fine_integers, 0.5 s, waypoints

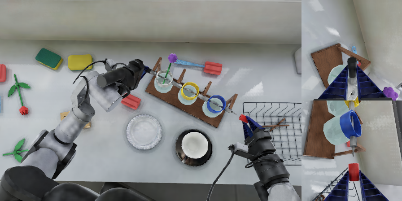R 500 -243 158, 70 60 -39, 50 -2 86, 23. L 514 187 157, 71 -12 -70, 70 -1 71, 18. Camera 196 3 1002, 24 12 -96, 45 -89 0
50017,-24264,15779,13723,19837,15445,2302,51381,18676,15743,17749,16666,6183,1793

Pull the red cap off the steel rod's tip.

38186,-32750,16830,21727,15975,14237,44,51383,18677,15741,17755,16650,6193,0
